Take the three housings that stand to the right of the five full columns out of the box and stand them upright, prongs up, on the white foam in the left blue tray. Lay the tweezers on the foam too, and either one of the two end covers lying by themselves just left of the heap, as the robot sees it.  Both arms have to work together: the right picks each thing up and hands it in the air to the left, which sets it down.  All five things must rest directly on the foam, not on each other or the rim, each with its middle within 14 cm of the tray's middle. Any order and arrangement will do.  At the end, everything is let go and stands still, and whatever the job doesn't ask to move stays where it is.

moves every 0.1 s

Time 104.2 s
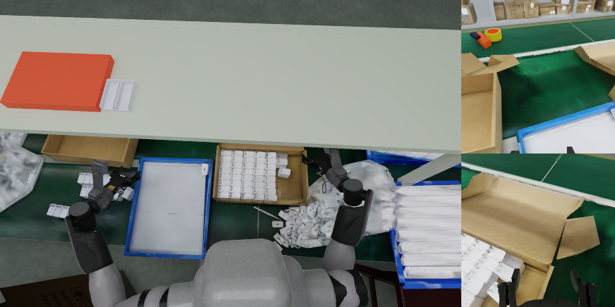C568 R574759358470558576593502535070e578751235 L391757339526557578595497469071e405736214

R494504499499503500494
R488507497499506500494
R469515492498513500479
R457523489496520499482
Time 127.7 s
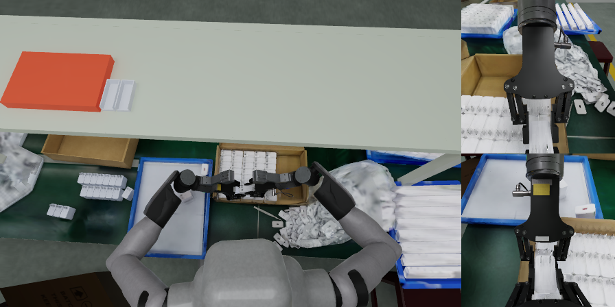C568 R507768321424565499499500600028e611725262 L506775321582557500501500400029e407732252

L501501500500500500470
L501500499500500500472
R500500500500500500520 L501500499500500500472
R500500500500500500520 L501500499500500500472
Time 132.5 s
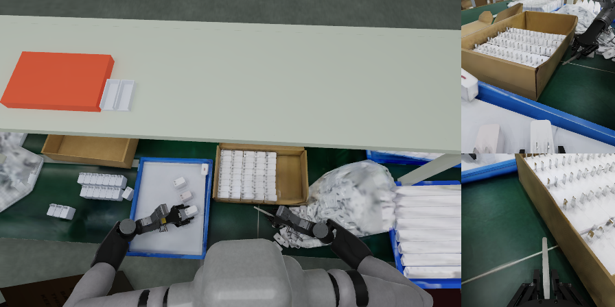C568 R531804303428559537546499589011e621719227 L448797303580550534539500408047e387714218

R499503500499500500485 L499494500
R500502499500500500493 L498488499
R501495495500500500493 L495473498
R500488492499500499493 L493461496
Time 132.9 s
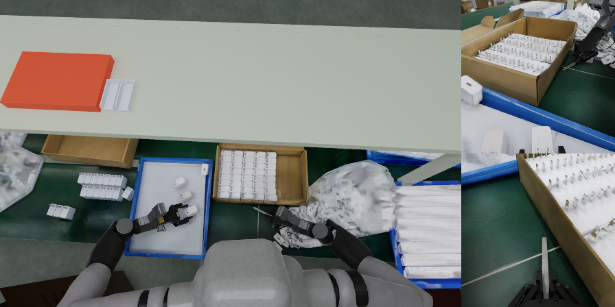C568 R530803302428559537546500589008e621718228 L447790303580549534540500408047e385708217

R491470487500493500493 L501454493500503501500
R481456483501487501493 L511454489499505502500
R462461486501481501493 L533470486499510504492
R446472490501477502493e485530516 L550489484499514505492
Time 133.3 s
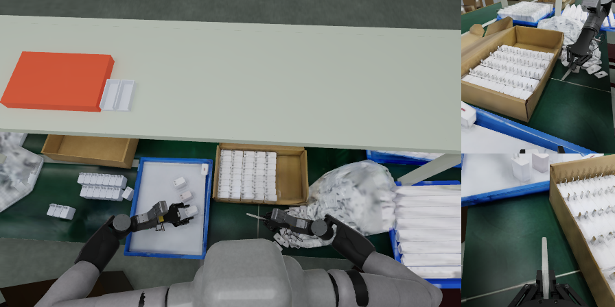C568 R520790295422559520526501597008e623715232 L454776299580554526531500405043e381695218

R436479500502478504493e470549522 L558493487499514503489
R433483505502480504493 L556492490499513502493
R442487505501483503493 L547492492500511502492
R451488505502486503493 L539493494501509501495
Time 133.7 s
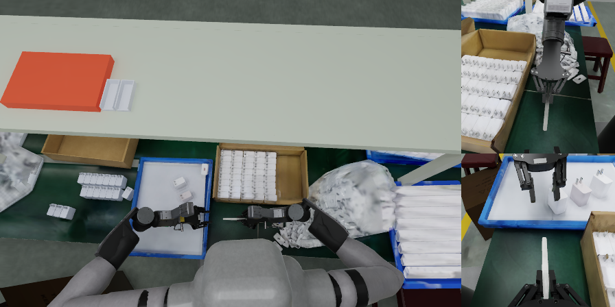C568 R497785294417556498498501600008e611732242 L473775294580558511514499401032e384706220

R468493504502490502493 L525495496501506501500e509522503
R479495503501494501493 L517496498500504500500e507516502
R491498502 L508497499
R496499501 L503499500
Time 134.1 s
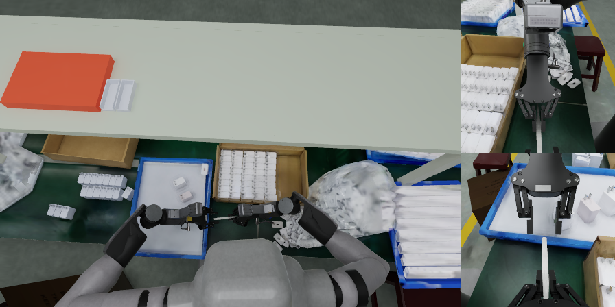C568 R489784295417555493491499600008e605736248 L479774293581559507509500400031e386712221

hold
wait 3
L503505500
L505510500
L509518501500500500492
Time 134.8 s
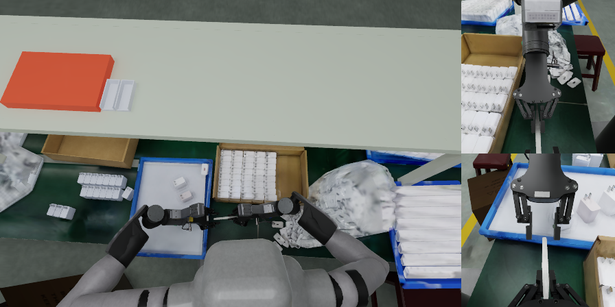C568 R489784295417555492491499600008e605736248 L480777293580559507509500400030e387714221

L511523502500500500492
L510518502500500499493
L507511502
L504506502
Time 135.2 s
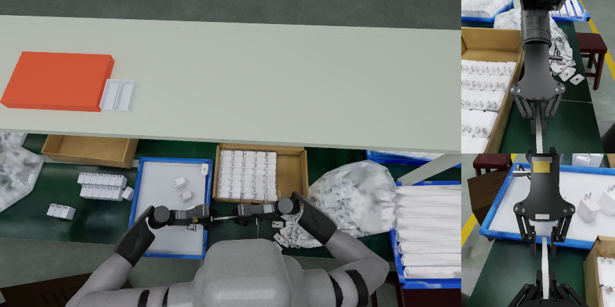C568 R489784295417555492491499600008e605736248 L483784294581559507508500400022e390719222

L502504501
L502502501500500500478
L502502501500500500478
L502501500500499500488
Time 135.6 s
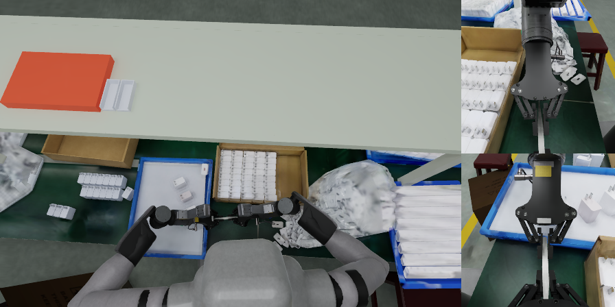C568 R489784295417555492490500600008e605736248 L484785294581559507509500400007e391720223

L501500499500500500493
R500499501500500500516 L501500499500500500493
R500499500500500500516 L501500499500500500493
R500499500500500500513
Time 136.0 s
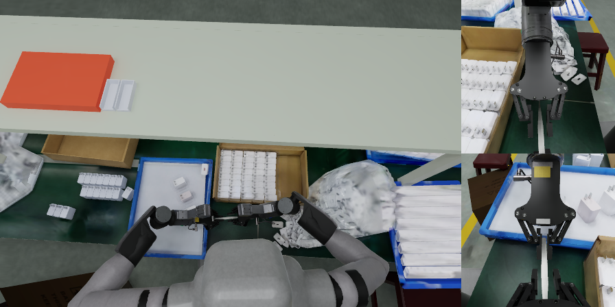C568 R489784295417555492490500600021e605736248 L484785294581559507509500400007e391721223

hold
hold
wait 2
R507495501
R515491501
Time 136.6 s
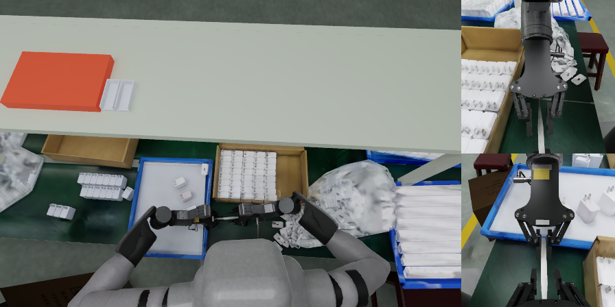C568 R491782295417555492491500600022e607735248 L484785294581559507509500400007e390720222

R530490501500500497500 L493500499
R540491500500501493500 L486500499
R546499499501502487505 L467500498
R546507496501502484505 L452501496
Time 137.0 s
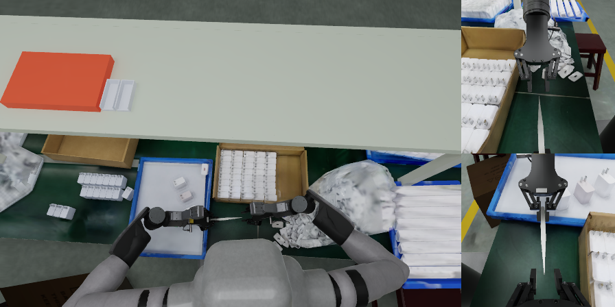C568 R506780295424565494493501600025e616726246 L477784293581558507508500400007e388715221

R546510495501502483507 L438502494500495501493
R546509496501502482500 L434501492499492501493
R546509496501502482505 L432503489499492502493
R545508496501503483500e514476495 L433502489499492502493e488454496
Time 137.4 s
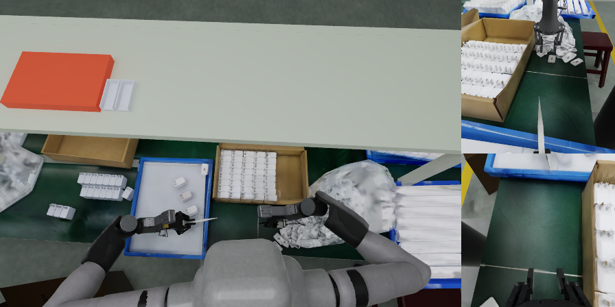C568 R524784294442581498497501600032e623715245 L452783290581557515518501402007e381698217

R544508496501503483505e512477495 L432502489498492502493e491456502
R542508494500502484500 L433502489499492502493
R538509495500501486505 L435512491499494502493
R533509497500501487500 L439520491498495502493
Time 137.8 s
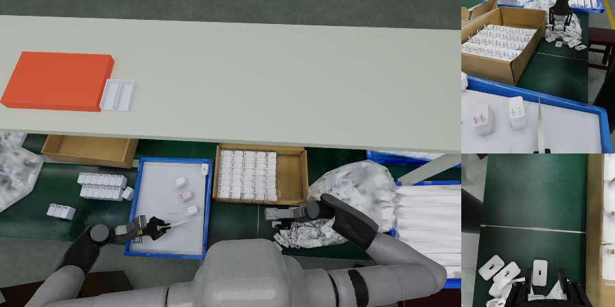C568 R541788293461592500500500600037e627707244 L428785286578558521527499404007e379688218

R521512498500501492500 L456526500500495501493
R510515498500500496500 L470529506
R505514498 L484521509
R500509498 L489512510
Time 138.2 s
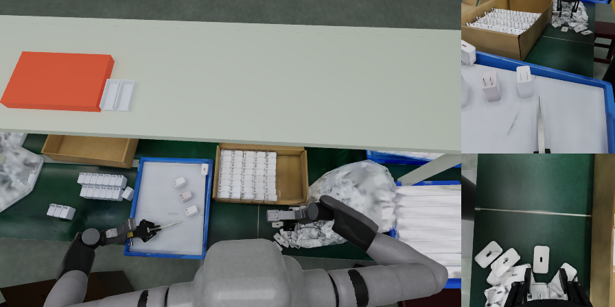C568 R545792292466594500501500600038e627706244 L417795286577559523529499404007e382700215

R499504500 L494505506
L498501503
L499499502
hold
